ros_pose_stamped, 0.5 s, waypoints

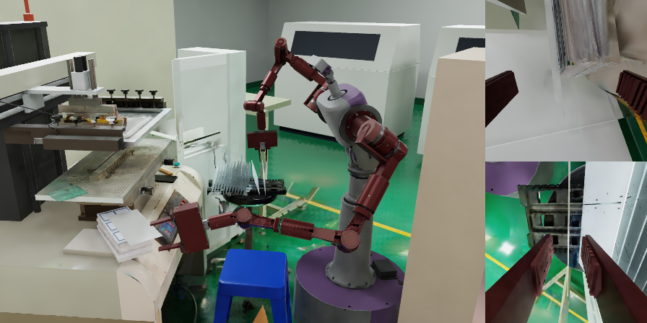R 302 -420 25, -6 1 -100, 99 -11 -6, 26. L 799 485 91, 98 -2 -21, -21 1 -98, 91. Camera 651 1776 822, -10 -93 -34, -99 11 0
right_pose: {position: {x: 0.3016, y: -0.4201, z: 0.0247}, orientation: {x: -0.744, y: -0.667, z: 0.021, w: 0.024}}
right_gripper: {position: 0.0256}
left_pose: {position: {x: 0.7991, y: 0.4853, z: 0.0915}, orientation: {x: -0.544, y: 0.557, z: -0.447, w: 0.440}}
left_gripper: {position: 0.0914}

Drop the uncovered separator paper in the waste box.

right_pose: {position: {x: 0.2996, y: -0.4220, z: 0.0213}, orientation: {x: -0.745, y: -0.666, z: 0.024, w: 0.025}}
right_gripper: {position: 0.0258}
left_pose: {position: {x: 0.8028, y: 0.4894, z: 0.0998}, orientation: {x: -0.491, y: 0.504, z: -0.505, w: 0.500}}
left_gripper: {position: 0.0920}
